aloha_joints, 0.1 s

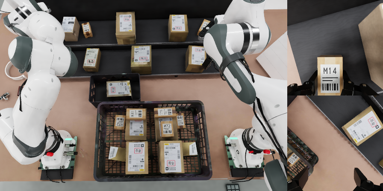R joints -30 -47 53 -134 36 100 -42, 336 -280 332, 0 0 -100, 73 -68 0, 89. L joints 133 -56 -110 -100 -65 117 59, 673 628 136, 13 -5 -99, -25 -97 1, 47. Camera -90 32 1040, 34 0 -94, -1 -100 -1
[2.319, -0.977, -1.918, -1.746, -1.129, 2.034, 1.023, 0.52, -0.527, -0.824, 0.924, -2.345, 0.624, 1.746, -0.733, 0.99]

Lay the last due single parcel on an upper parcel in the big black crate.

[2.312, -0.981, -1.921, -1.767, -1.165, 2.076, 1.050, 0.52, -0.527, -0.824, 0.924, -2.345, 0.624, 1.746, -0.733, 1.00]
